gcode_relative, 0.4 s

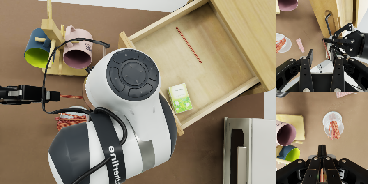R 602 -87 329, -1 20 -98, -100 -5 0, 3. L 593 3 386, 5 -76 -65, 5 -65 76, 45. Camera 553 -140 1010, 10 -8 -99, 5 -99 9

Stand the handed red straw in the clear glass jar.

T1 G91 G1 X-0.4 Y-0.2 Z0.0 A0.0 B0.0 C0.0 S0.3
T2 G91 G1 X0.1 Y0.2 Z-0.4
